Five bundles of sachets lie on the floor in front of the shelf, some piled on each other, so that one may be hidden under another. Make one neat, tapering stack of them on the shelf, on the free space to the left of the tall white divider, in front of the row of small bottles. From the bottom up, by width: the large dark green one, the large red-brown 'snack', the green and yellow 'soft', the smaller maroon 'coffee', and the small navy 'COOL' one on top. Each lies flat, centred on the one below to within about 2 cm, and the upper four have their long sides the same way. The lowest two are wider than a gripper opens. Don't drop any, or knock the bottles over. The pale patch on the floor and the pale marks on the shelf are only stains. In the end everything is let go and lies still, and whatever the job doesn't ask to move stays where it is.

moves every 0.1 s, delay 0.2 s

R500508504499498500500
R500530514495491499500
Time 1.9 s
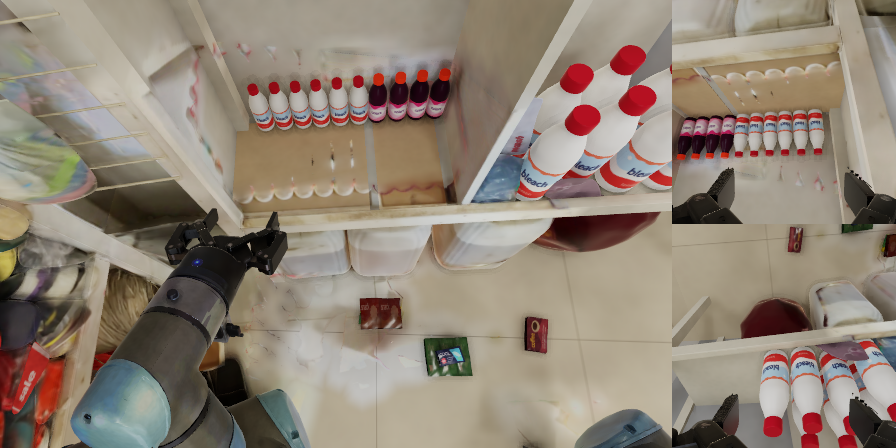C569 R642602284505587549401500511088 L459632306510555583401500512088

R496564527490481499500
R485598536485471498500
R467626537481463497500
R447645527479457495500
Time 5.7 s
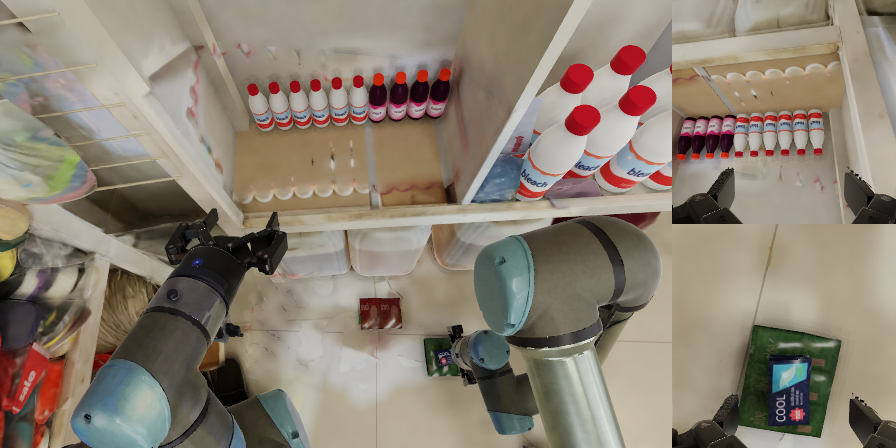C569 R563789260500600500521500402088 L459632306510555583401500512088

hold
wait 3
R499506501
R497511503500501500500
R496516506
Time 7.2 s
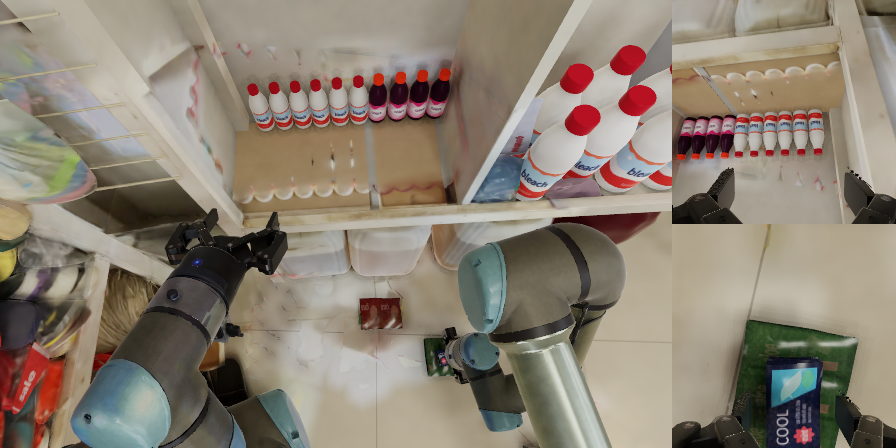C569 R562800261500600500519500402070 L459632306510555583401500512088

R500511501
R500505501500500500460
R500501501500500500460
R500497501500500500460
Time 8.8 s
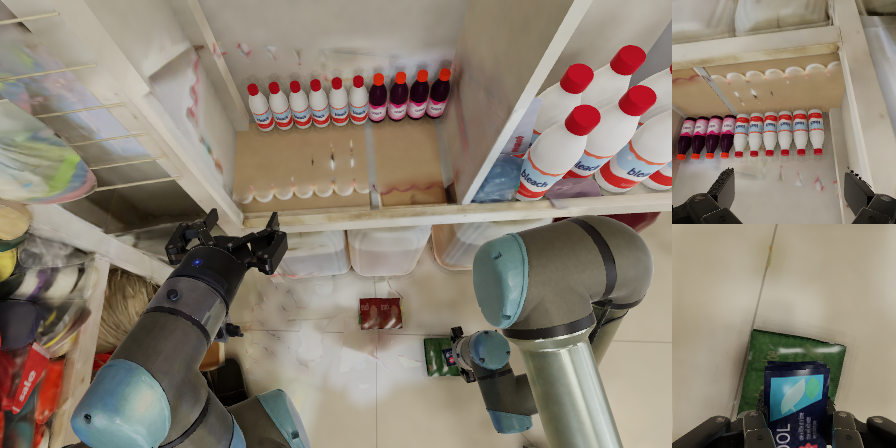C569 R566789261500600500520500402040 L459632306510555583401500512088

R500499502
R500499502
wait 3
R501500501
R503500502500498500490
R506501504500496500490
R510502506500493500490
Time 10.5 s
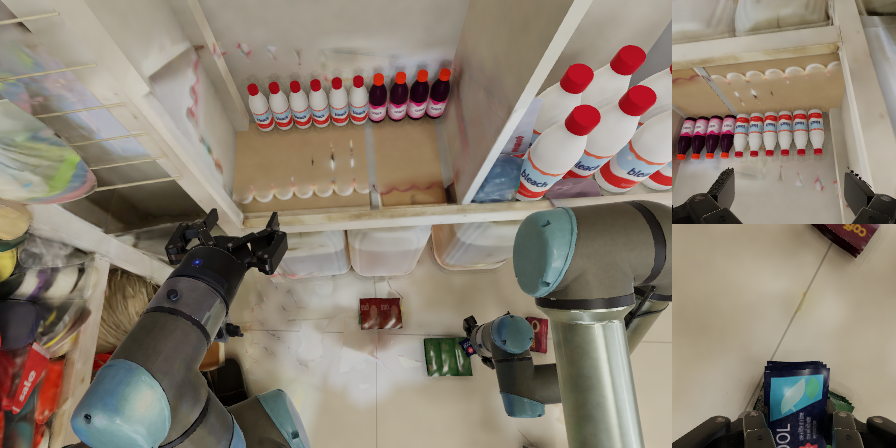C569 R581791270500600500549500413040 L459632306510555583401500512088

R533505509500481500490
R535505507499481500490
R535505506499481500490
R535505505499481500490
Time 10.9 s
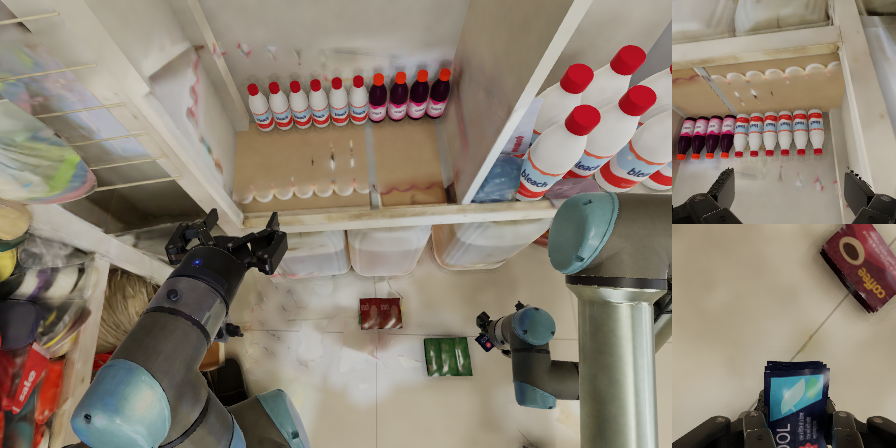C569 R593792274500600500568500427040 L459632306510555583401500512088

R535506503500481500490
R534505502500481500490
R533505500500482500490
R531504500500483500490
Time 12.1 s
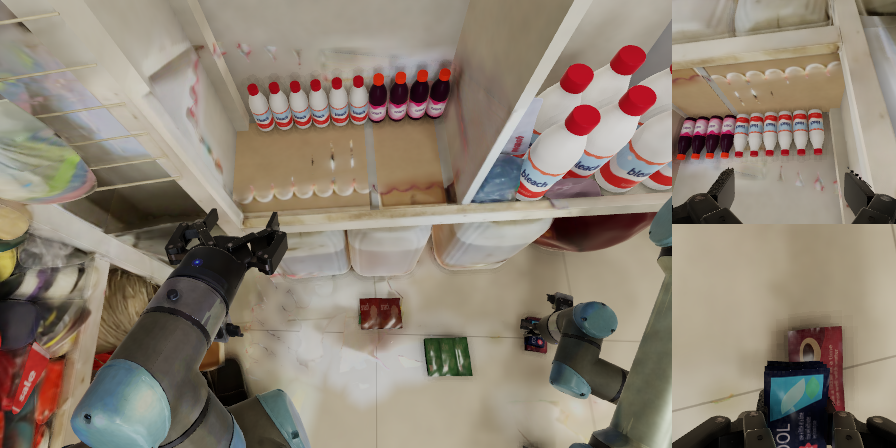C569 R623796275500600500597500475040 L459632306510555583401500512088

R502501498
R500501498
R499501498
R499501498
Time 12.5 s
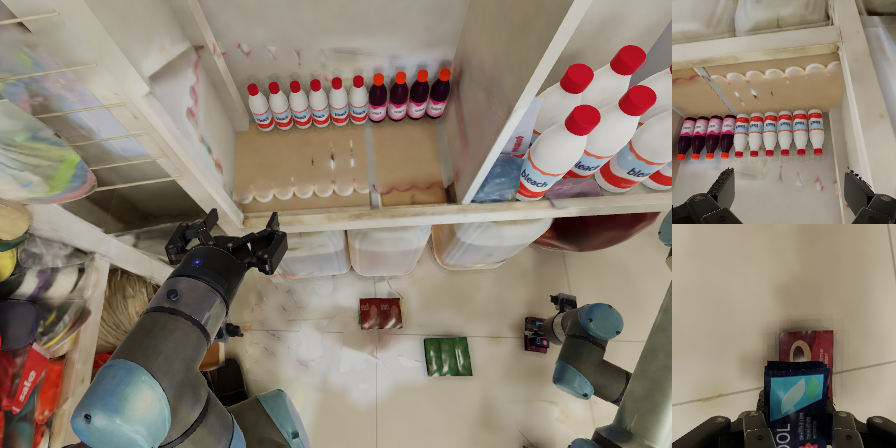C569 R624796275500600500597500477040 L459632306510555583401500512088

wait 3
R504504501
R509508502
R513511504
R511508503
R507510503500499500490
R505512502
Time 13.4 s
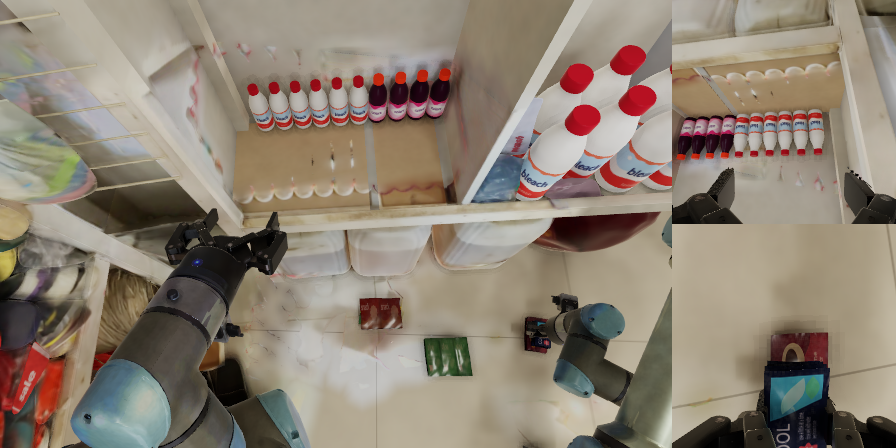C569 R628799275500600500597500477040 L459632306510555583401500512088

R504515502
R503514501
R502512501
R501510501
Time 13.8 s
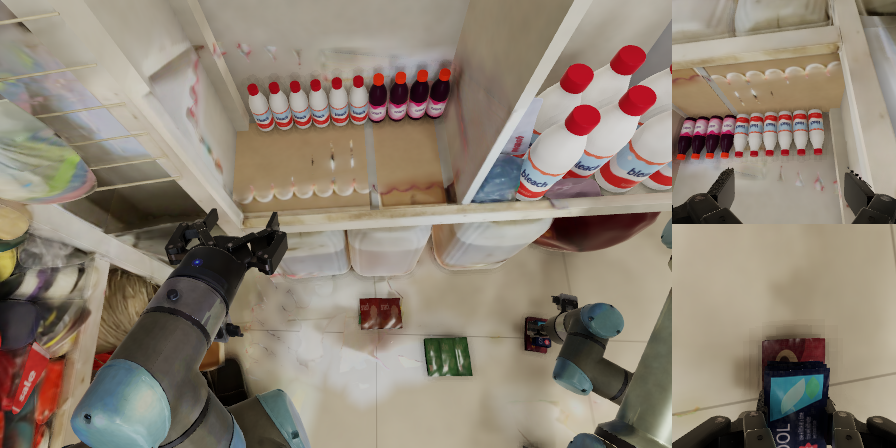C569 R629804276500600500597500478040 L459632306510555583401500512088

R501505501500500500521
R501502501500500500521
R501500501500500500521
R501500502501500500515
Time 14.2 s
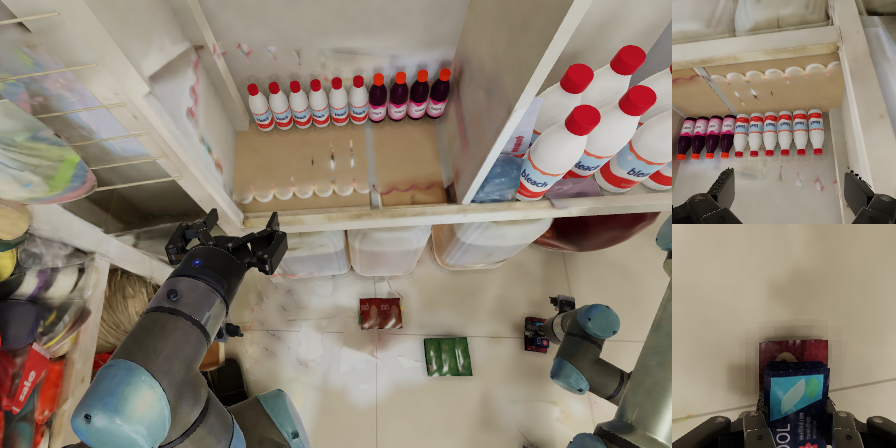C569 R629806275500600499597500478052 L459632306510555583401500512088

R501500502
hold
hold
hold
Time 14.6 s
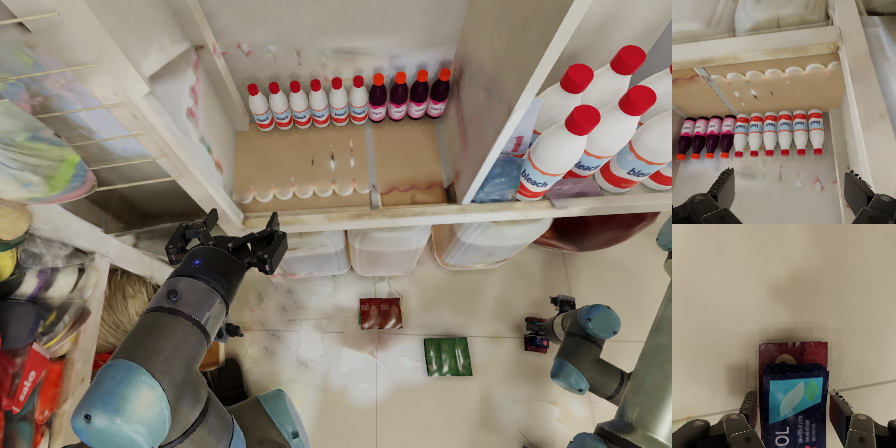C569 R629806276500600500597500478061 L459632306510555583401500512088

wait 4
R500491500500500500527
R500482500500500500527
R497465500500500500526
R495456500500500500514
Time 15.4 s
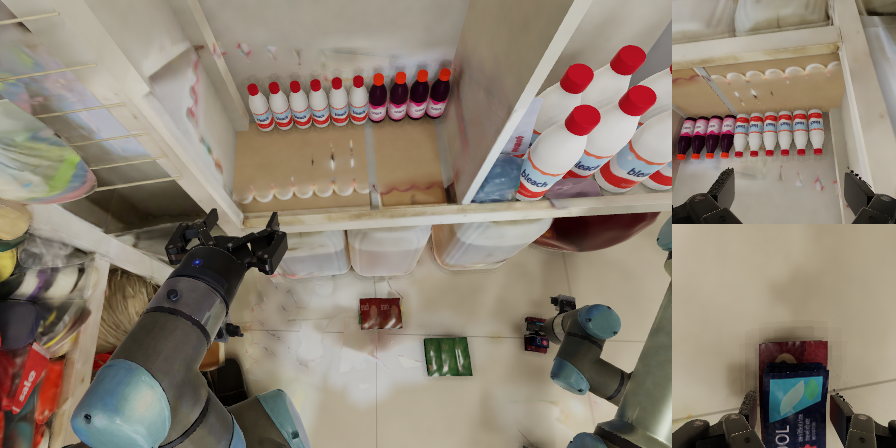C569 R629804276500600500597500478074 L459632306510555583401500512088

R488451498
R484454497
R487472498
R495488500
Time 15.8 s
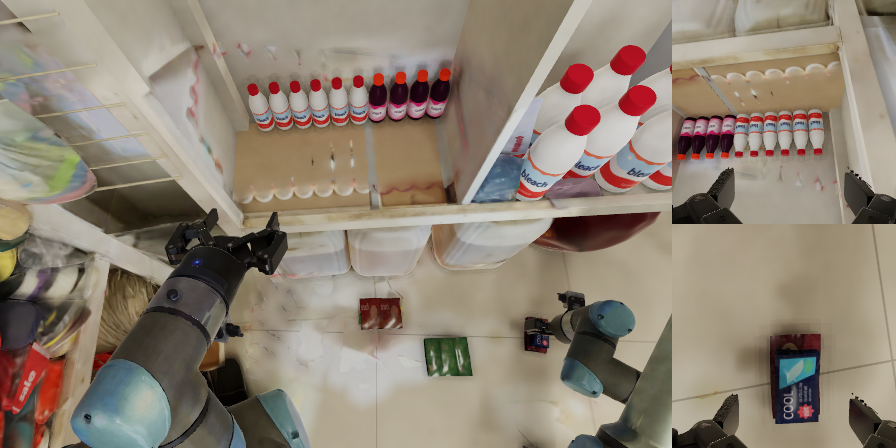C569 R625786275500600500597500478088 L459632306510555583401500512088

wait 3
R494502501500499501500
R481509505499496506500
R460517509498492513500
R441523513497489519500
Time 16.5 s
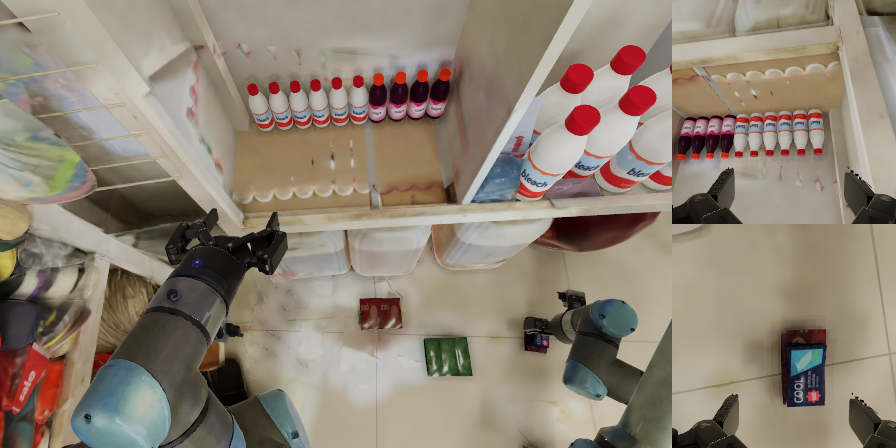C569 R620787276495600499598504480088 L459632306510555583401500512088

R426523513496487524500
R418520511495486526500
R415514508494486528500
R416508506494488527500
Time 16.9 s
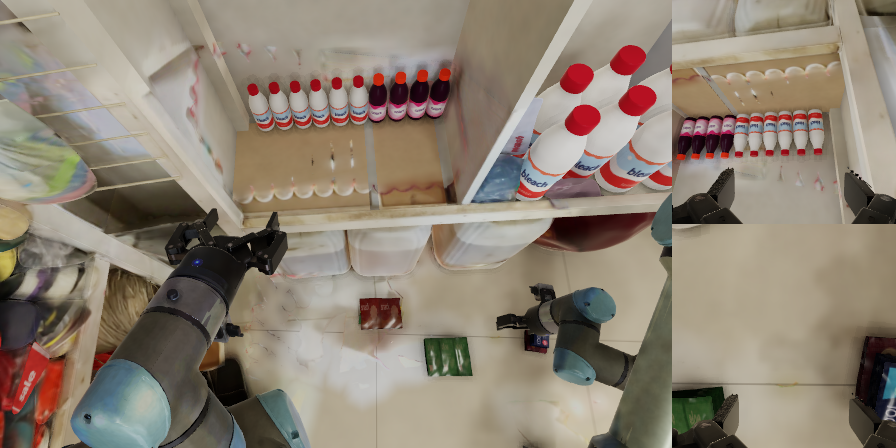C569 R594794280467594491594533495088 L459632306510555583401500512088

R422502504494490525500
R433498502494493521500
R449496501495495516500
R468497501496497510500
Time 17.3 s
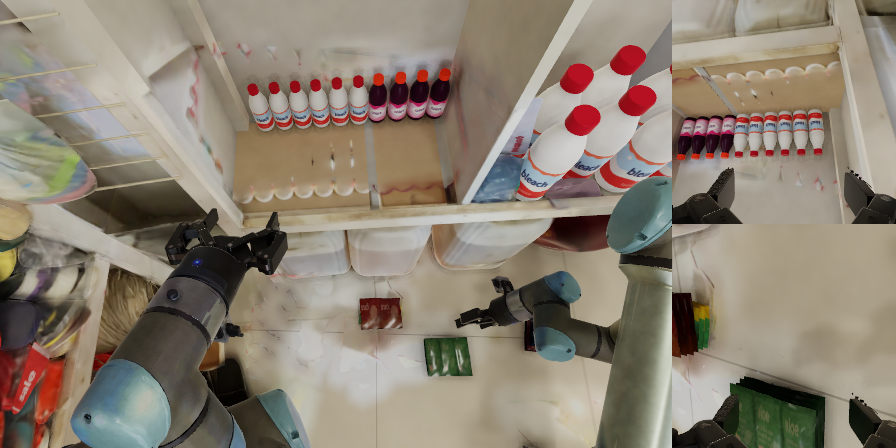C569 R567795282442579479581559502088 L459632306510555583401500512088

R486498500498498504500
R496500499
hold
hold
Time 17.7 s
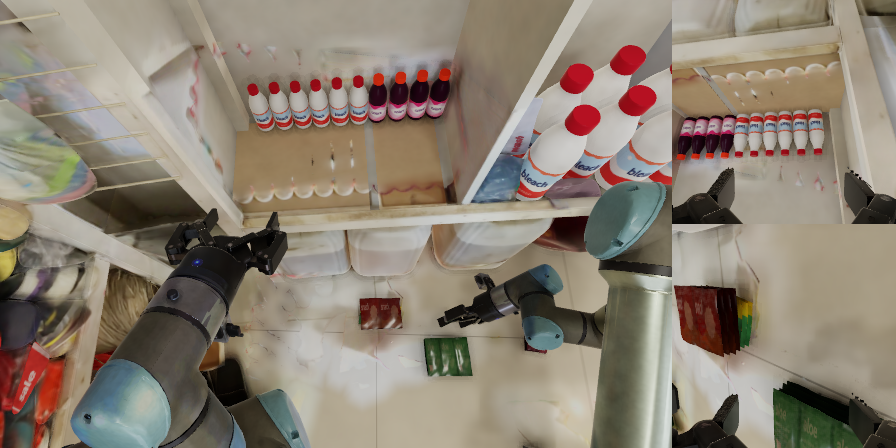C569 R562795282438575476577564502088 L459632306510555583401500512088

hold
L501501500499501501500
L505505501497504502500
L510511502494508505500
L516518503490512508500
L523525504487516512500
L529532504484521515500
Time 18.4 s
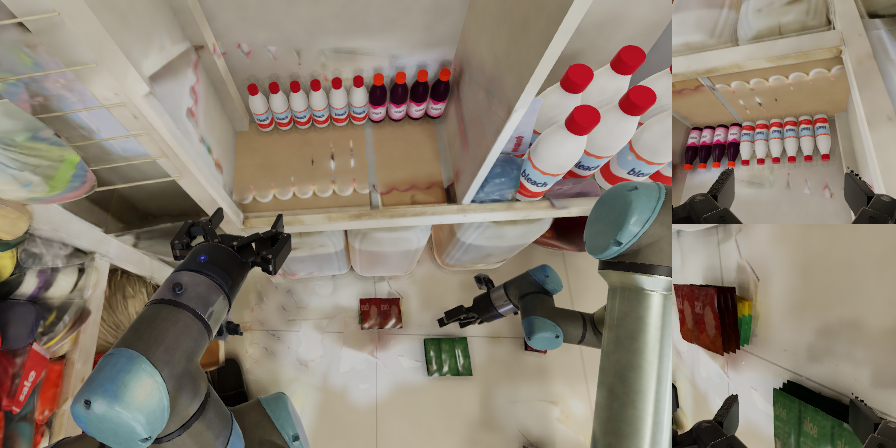C569 R561795282438575476577564502088 L463637307515563576403495523088

L535540502483525517500
L541546499482529520500
L547554494481533522500
L551560489481537525500
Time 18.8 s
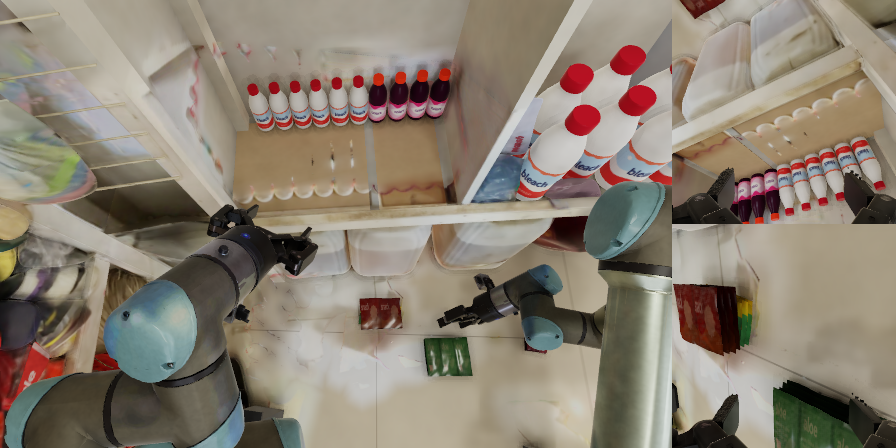C569 R561795282438575476577564502088 L477652308520581555418483555088

L553566483481541526500
L555570477483543527500
L554573470483545528500
L551574463485545528500
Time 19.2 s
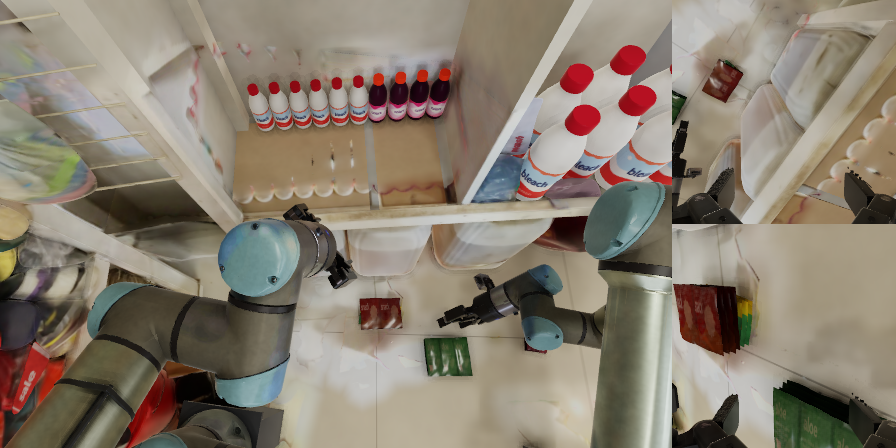C569 R561795282438575476577564502088 L496676301510596525464480591088

L545573458485545527500
L539571455487544525500
L533567455488541524500
L526561456490537522500
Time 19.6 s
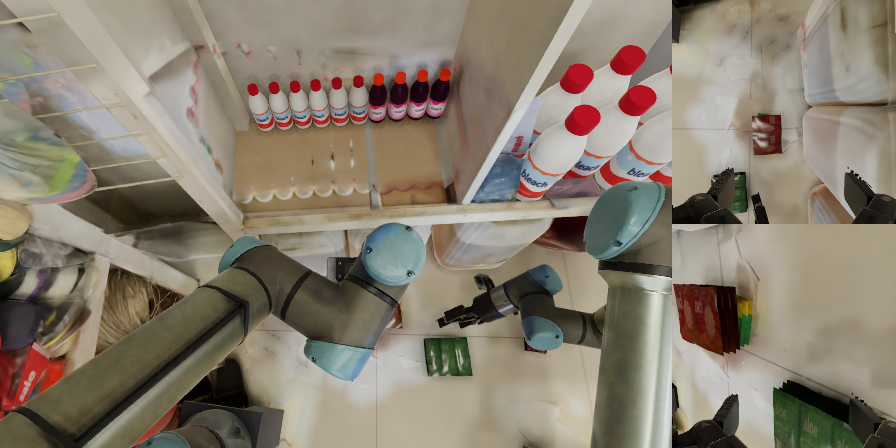C569 R561795282438575476577564502088 L511699288489599509517493598088

L519552460491532519500
L513543466493527516500
L509532475495520512500
L505520485497512507500
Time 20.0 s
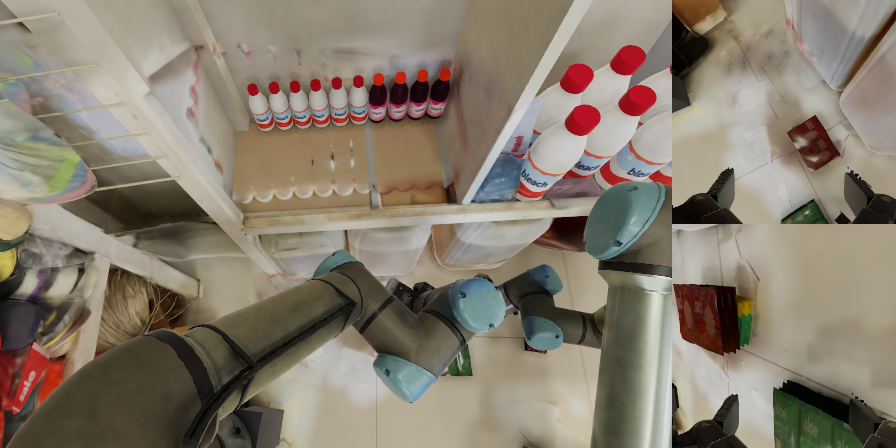C569 R561795282438575476577564502088 L519720272466594507558515580088

L502508493498505503500
L500502498
hold
hold
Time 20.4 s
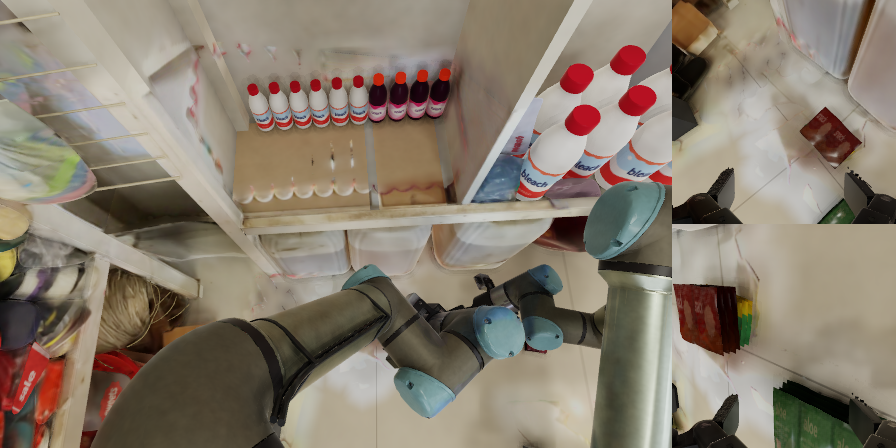C569 R561795282438575476577564502088 L520724269462592508563520575088

hold
L504504500500502500500
L516513500498506501500
L533527498496512503500
L549542493493518505500
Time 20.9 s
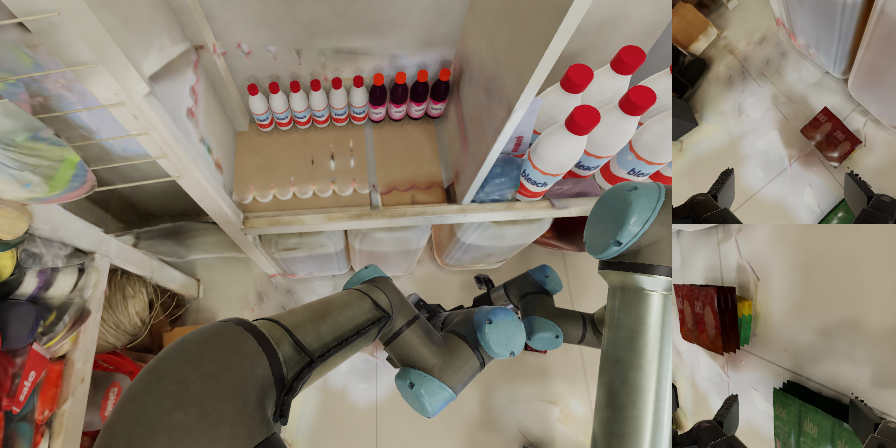C569 R561795282438575476577564502088 L523727269462592508566521572088

L558558485492523506500
L562571478490526507500
L561583469490528508500
L555590461490528509500
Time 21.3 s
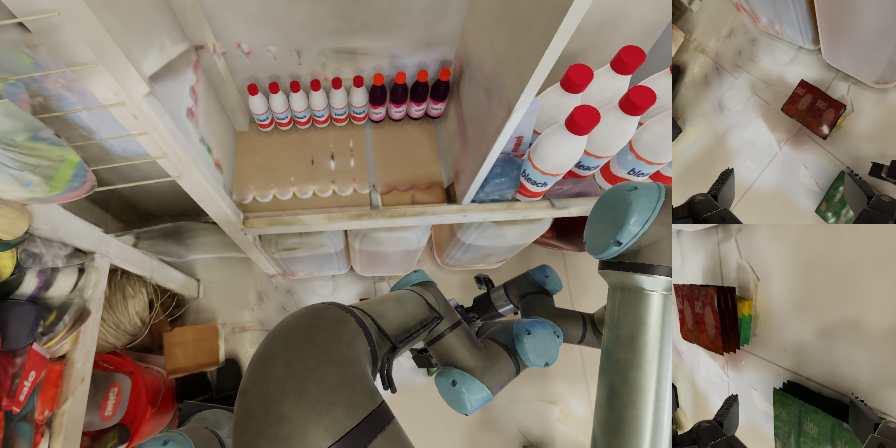C569 R561795282438575476577564502088 L541744265458590510580531552088

L546594454490527509500
L534590454491524508500
L522580457492521507500
L513563464494517506500
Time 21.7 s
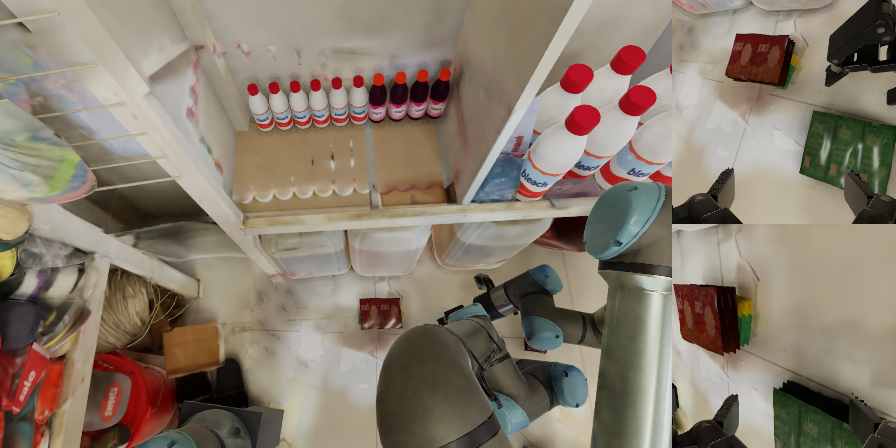C569 R561795282438575476577564502088 L560781248452587514588546515088

L506540476496511504500
L502518489498504502500
L499505498
hold
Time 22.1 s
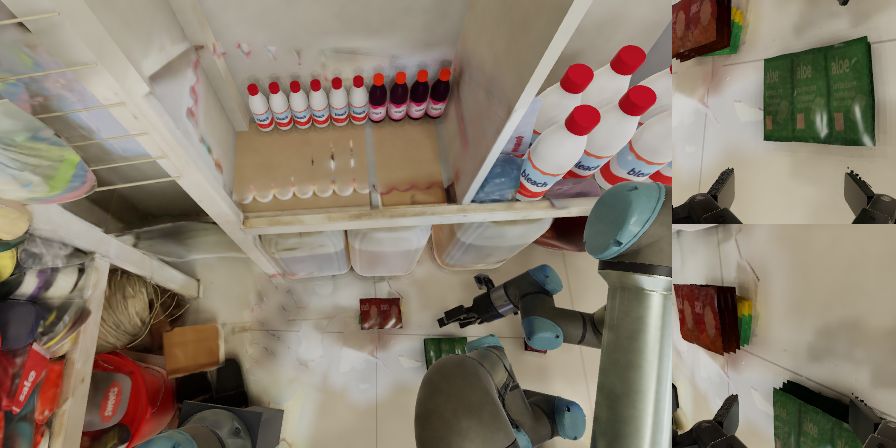C569 R561795282438575476577564502088 L562795240450585517586550501088

hold
hold
hold
R500506499500500500460 L499506501500500500460
R500511498500501500460 L499512503500500500460
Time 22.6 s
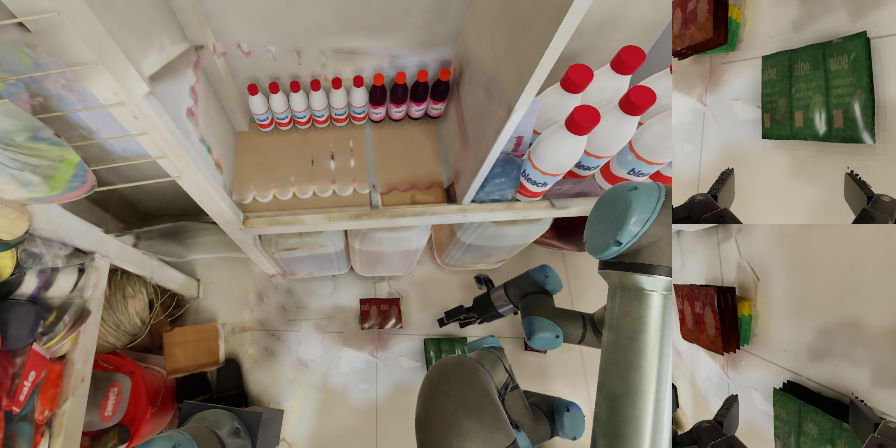C569 R561795282438575476577564502087 L562795240450585516586550502087

R499517497500501500460 L499516504500500500460
R499514496500501501460 L500513505500500500460
R500515497500500501460 L500513504500500500460
R500515497500500500460 L500514503500500500460
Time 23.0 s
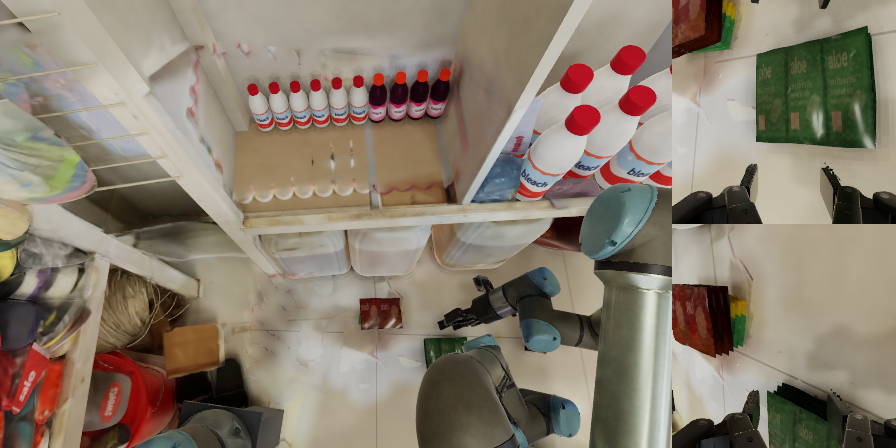C569 R561799281438575476577564501046 L562799241450585516586550502045

R501518497500500500468 L500516503500500500471
R500516496500500500482 L501515503501500500487
R500516496500500500494 L501515503
R500516497 L501515503
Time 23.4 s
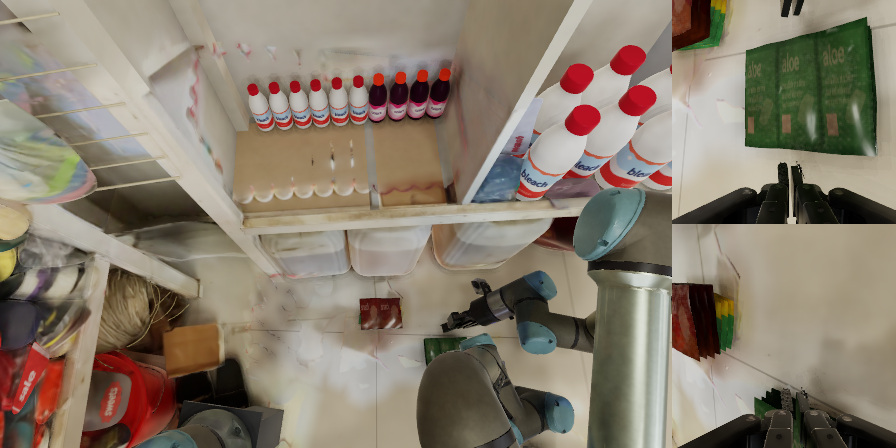C569 R561804280438575476577564502001 L562805242450585516586551502000

R500514497 L500512502
R500511497 L501510502
R500506495 L500505504
R500504492 L501502507
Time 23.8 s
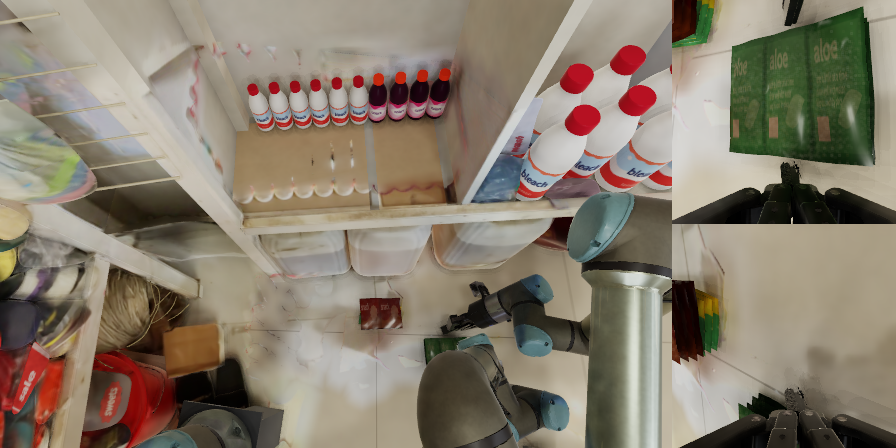C569 R561809280438575477577564502000 L562809243450585516586551502000

R500502491 L500499509
R501501491 L500499508
R501500494 L501499506
R500499494 L501498504
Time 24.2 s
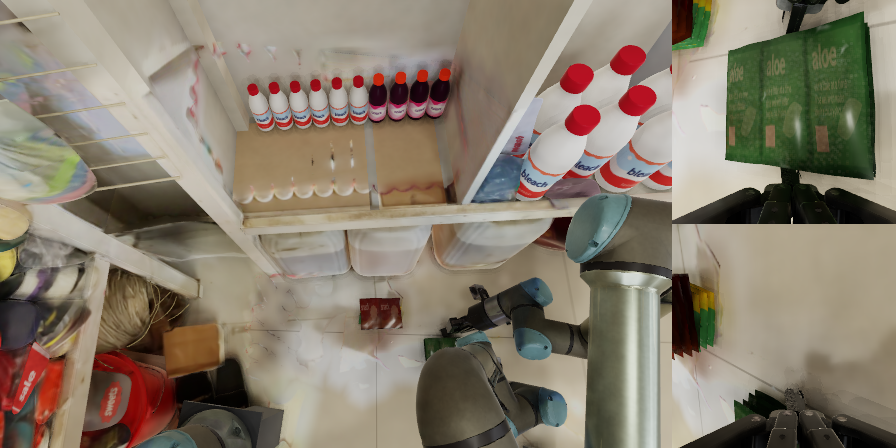C569 R561809278438575477577564502000 L562810245450585516586551502000

R499494495 L501492504
R499488495 L501486504
R497475498 L499472507
R495466500 L498462509
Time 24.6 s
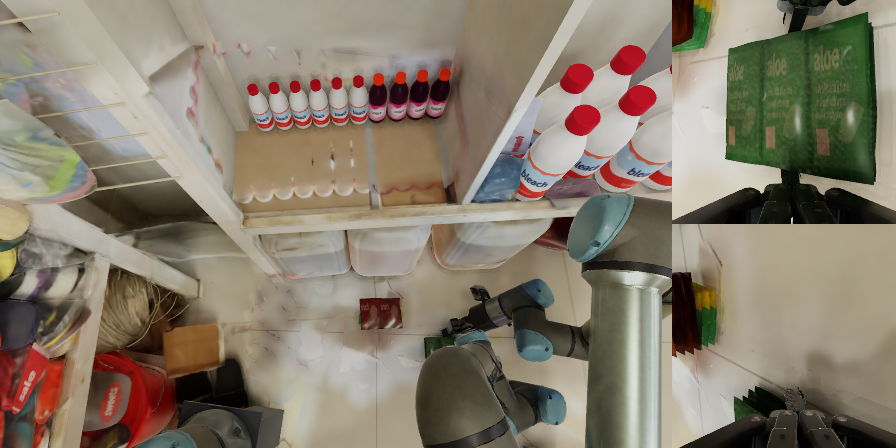C569 R561807278438575477577564502000 L561808245450585516586551502000

R491461504 L494457513
R489463507 L493459516
R491478504 L495474513
R496491499 L500488508
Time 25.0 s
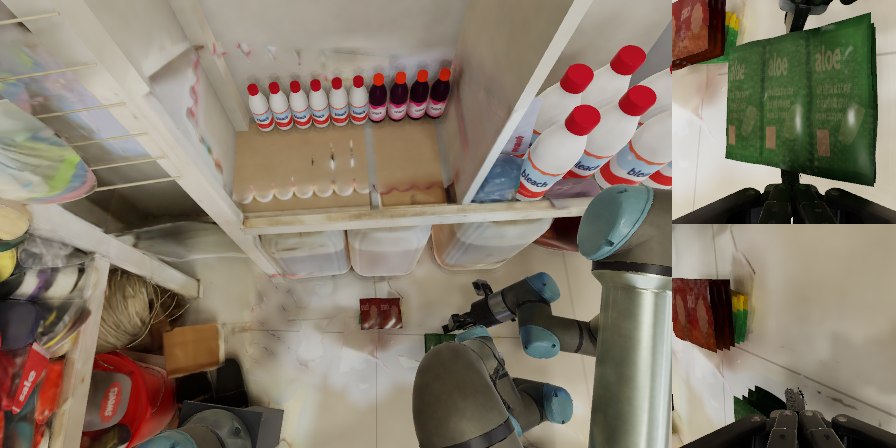C569 R559793281438575477577564502000 L558794248449585516586551502000

R499501495 L503498504
R499501495 L502498503
R499501495 L502498503
R499501495 L502498503
R499501495 L502498503
R499501495 L502498503
R500491495498504501500 L498488504500505499500
R501481496498509501500 L494478505500510499500
R498464499499516500500 L485460510501516499500
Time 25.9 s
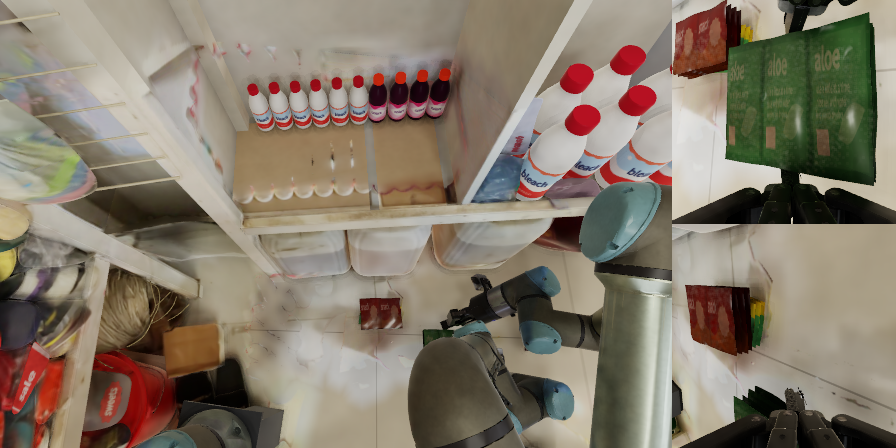C569 R558791281438575478577564502000 L558792249450585516586551501000

R494455503499519500500 L479450514501519499500
R487447505499520500500 L471443517501520499500
R484447507498518501500 L470443519501519499500
R480448507499517500500 L467444521501517500500
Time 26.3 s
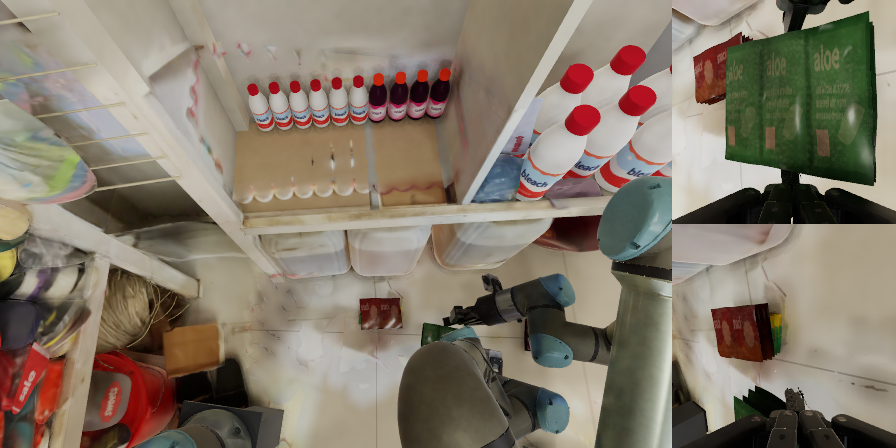C569 R556773284434575494575564482000 L548775253456585527584550479000

R478449508499516500500 L467445522501517500500
R476449508499516500500 L465445522501516499500
R475449508499516501500 L466445522501516499500
R475449508499515501500 L466445523501515499500
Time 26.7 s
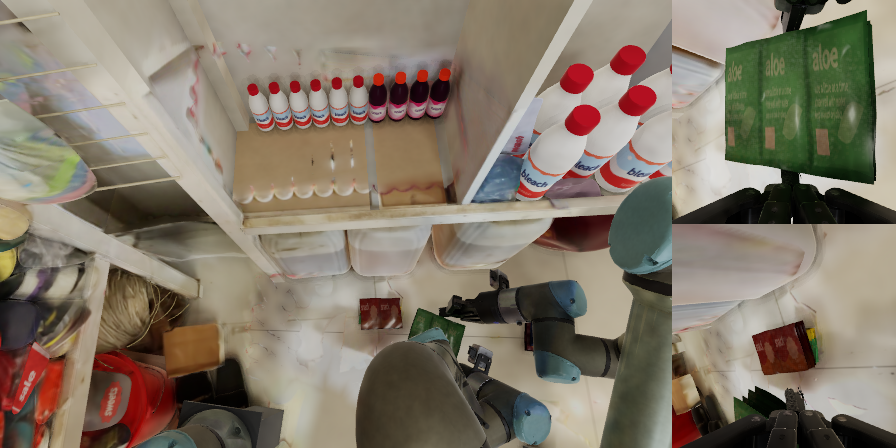C569 R550757288434575506570564469000 L536758258461585535578551464000

R475449507499515501500 L467445523501515499500
R476448507499514500500 L468444523501515499500
R476448507499515500500 L468444523501515499500
R476448508499514500500 L470443524501514499500
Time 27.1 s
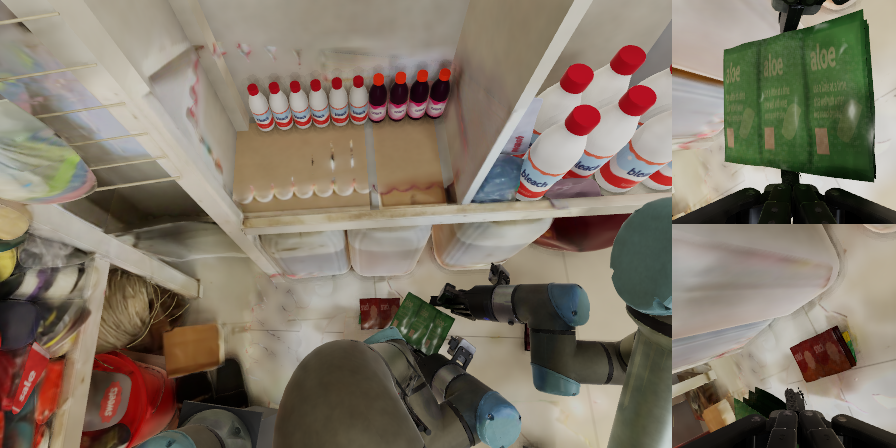C569 R540735292437575520562564454000 L521737266470585542569550448000

R476448507499514501500 L470443524501514498500
R476447508500513501500 L472442525501514499500
R477446508499513501500 L472443525501514499500
R477446510499513500500 L474443527501514499500
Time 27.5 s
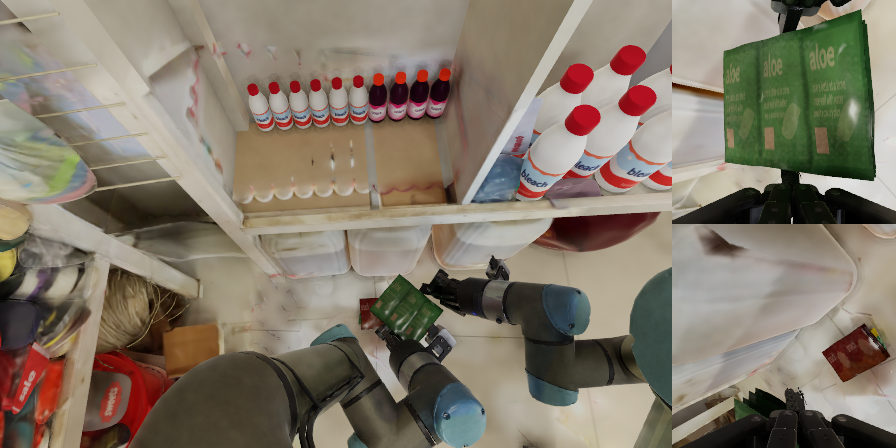C569 R533718295441575530553564445000 L510719273477586546560550437000

R477446510499513500500 L475442527501514498500
R477447513500513500500 L476443530501513498500
R477447515500512501500 L476443531501513498500
R477450518500512501500 L476446536501513499500
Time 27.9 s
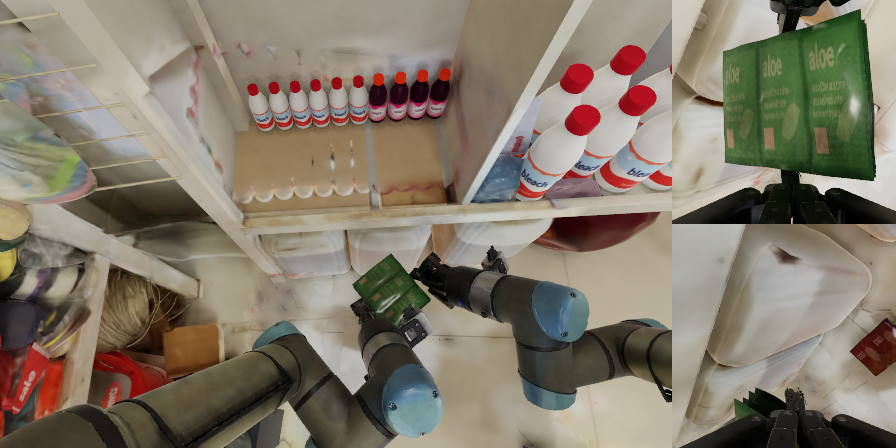C569 R526699300447575540543564436000 L500700282486586550548550428000

R476451520500512501500 L477448537501514499500
R478460521500511501500 L480457537501512499500
R481467521499509501500 L484464534501510499500
R485480515499505501500 L490476526501507499500
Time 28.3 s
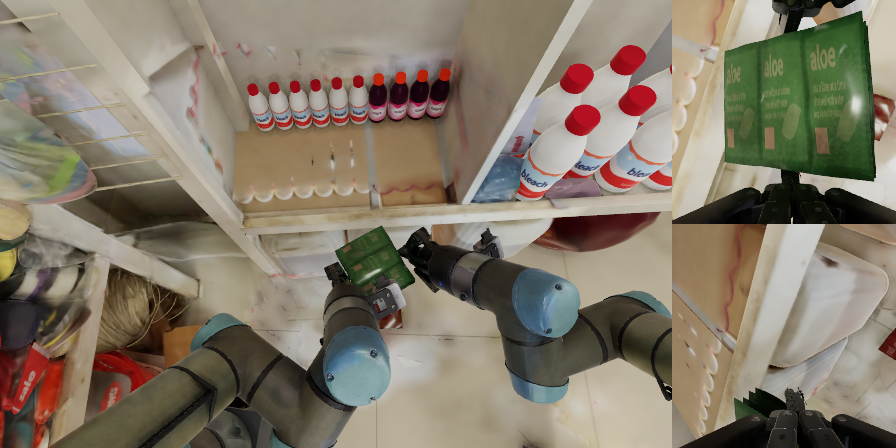C569 R518680309455575549531564430000 L489681296495586551535550421000

R488485511500503500500 L494482519501505499500
R490492507500502500500 L497488514500504499500
R490493508 L497489515500504499500
R490494508499502501500 L497490515501504499500
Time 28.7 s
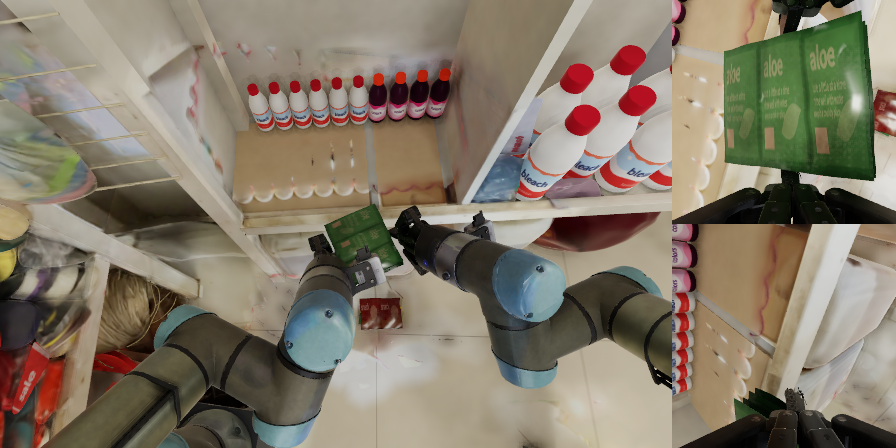C569 R516675314458575551527564428000 L486676302497586552531550419000

R490494508500502501500 L497490515501504498500
R490494508500503501500 L497490515501503498500
R491495507 L497490514501503499500
R490497508499501500500 L497492514501503499500
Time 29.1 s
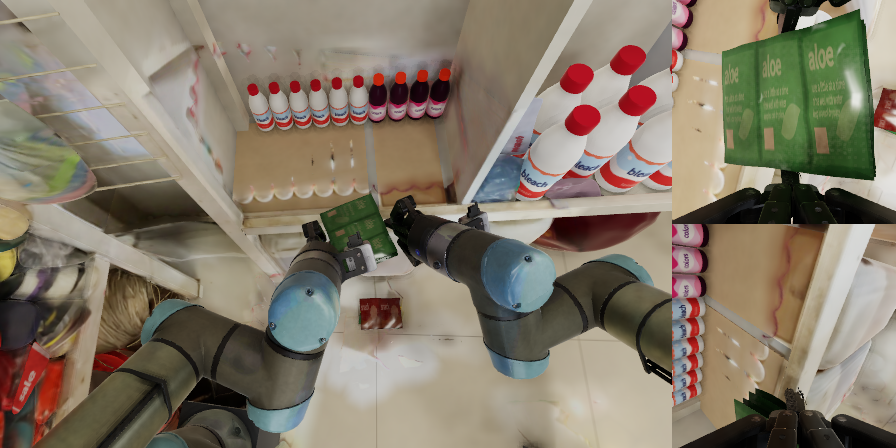C569 R513672318460574553524565427000 L483673308500586552528550418000

R490498509499501500500 L497493514501504499500
R490498510499502500500 L497494516500504499500
R490498510500502501500 L498494516501504499500
R490498510500502501500 L497494516500503499500
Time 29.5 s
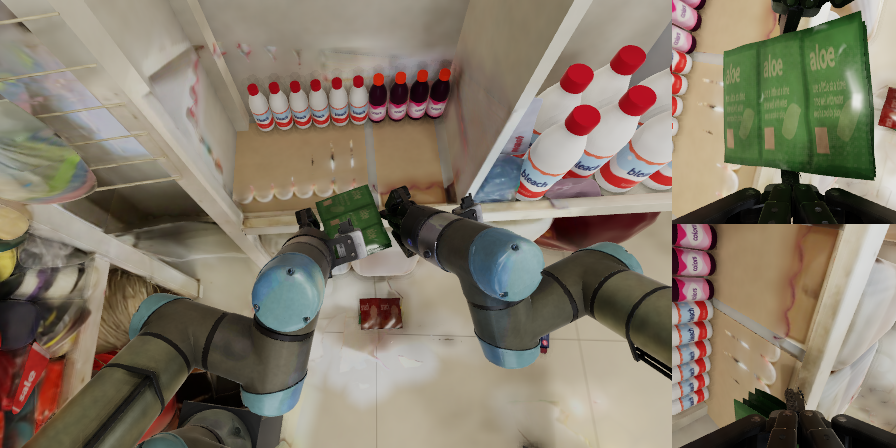C569 R511671322462575554522564426000 L481672313502586552524550417000

R490499509 L497495514501503499500
R490499509499501500500 L497496515500503499500
R490501509499502500500 L497498515501503499500
R490502511 L497498517501503499500
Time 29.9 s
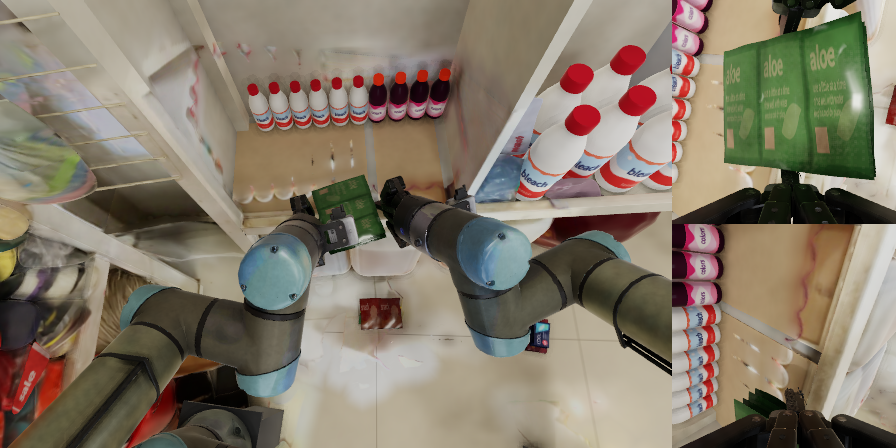C569 R510670326463575555520564426000 L479671317503586552522550416000

R490502510500502501500 L498498516501503499500
R490502511 L498498516500503499500
R490502509500501501500 L498498515500503499500
R490503510500501500500 L498500514500503499500
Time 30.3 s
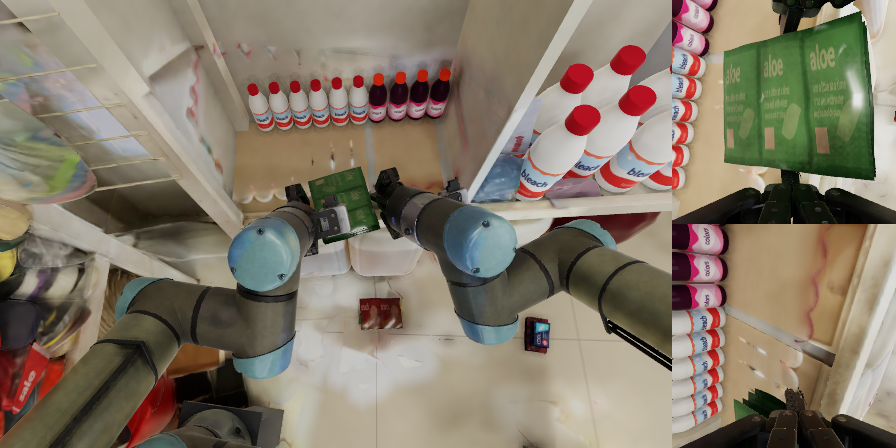C569 R508670330465575557517564425000 L477671323505586552520550416000

R490505509 L498501515501503499500
R490505511499501500500 L497501515501503499500
R490506510499501501500 L497502516501503499500
R489505511 L497502516500503499500
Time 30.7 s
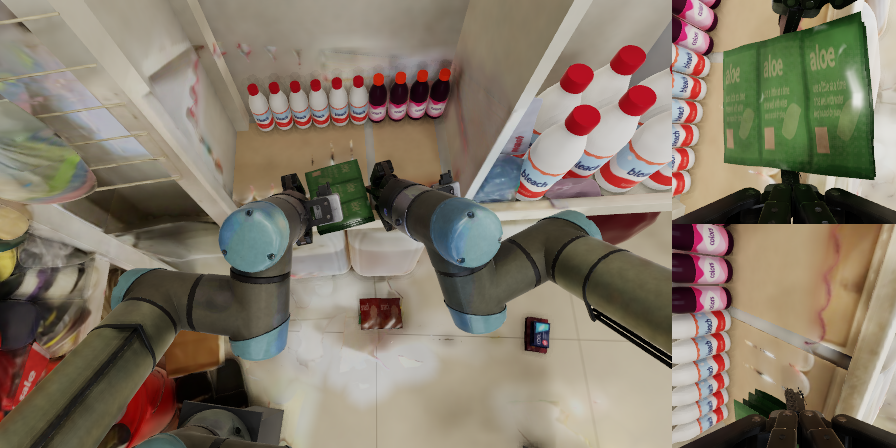C569 R506671334466575557515564425000 L474672328506586551518550415000

R490506509500501501500 L498502515500503499500
R490506510 L499502514
R491508509500501500500 L499504513501503499500
R490508510 L499505514
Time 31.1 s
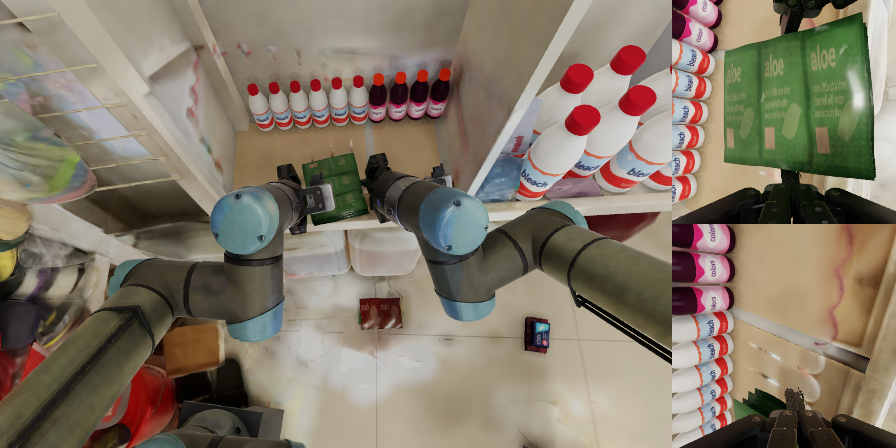C569 R503673339468575558513564425000 L472674333508586551516549414000

R490508510500501500500 L498506514501503499500
R490509510 L498506514
R490508509499501501500 L498505514500503500500
R491509508 L499506513
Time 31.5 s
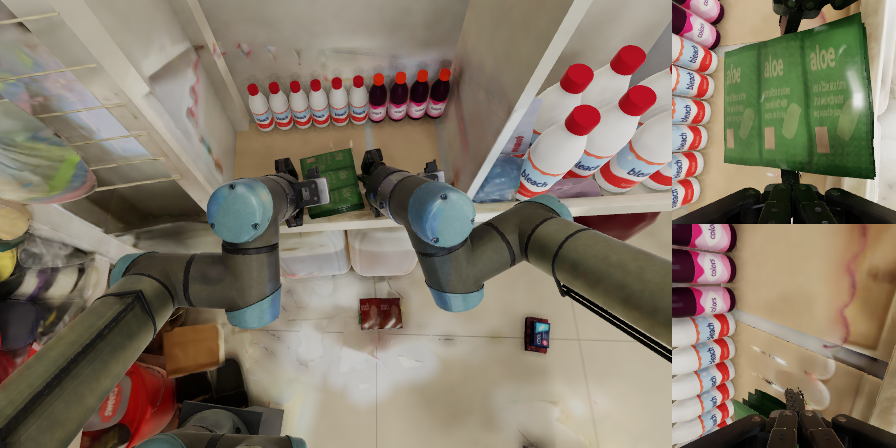C569 R502676344469575559512564424000 L470676338509586551514550414000

R491511508499501501500 L499507512
R491512508 L500509512501502499500
R491512509500501500500 L499509512
R491512508 L499509513
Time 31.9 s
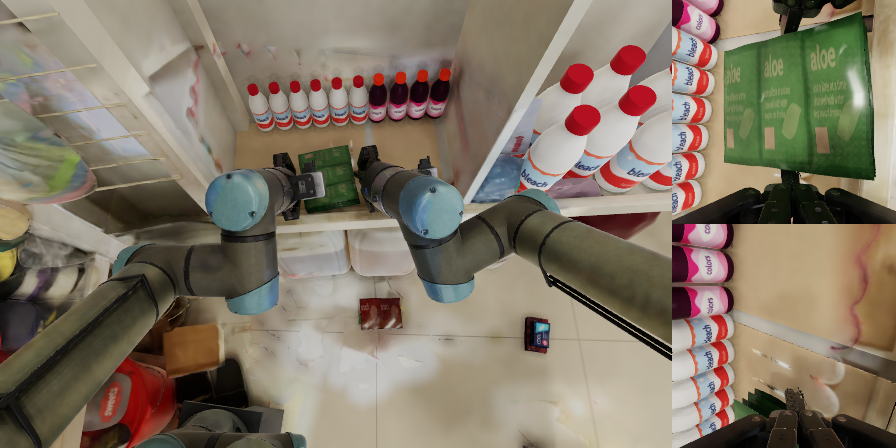C569 R500679347470575559510564424000 L468680342509586551512550414000

R491511508 L499508511500502499500
R492512507 L500509511
R492513506500500501500 L501510509
R492515506 L501512509500502499500
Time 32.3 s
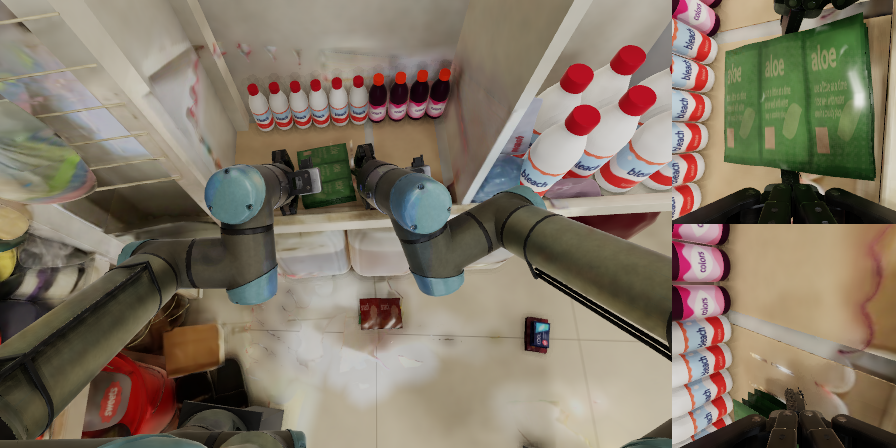C569 R499682350471575559510564424000 L467683346510586551511550414000

R492514506 L501511509
R492514504 L501512507
R493515503500500500500 L502512506
R494513501 L503511504
